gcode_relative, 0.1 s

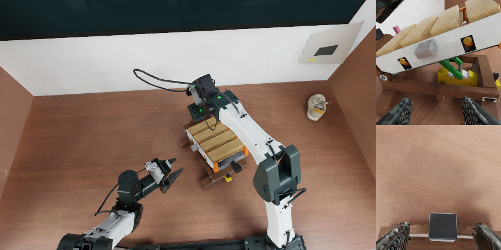R 504 -26 172, 47 20 -86, 40 -92 0, 52. L 280 74 160, 53 -83 -17, -84 -54 -1, 43. Camera 57 43 865, 48 -3 -88, -7 -100 -1

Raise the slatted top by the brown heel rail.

T1 G91 G1 X0.5 Y-0.6 Z-0.6 A-0.1 B0.2 C-0.1 S52.0
T2 G91 G1 X0.0 Y0.0 Z0.0 A0.0 B0.0 C0.0 S43.1
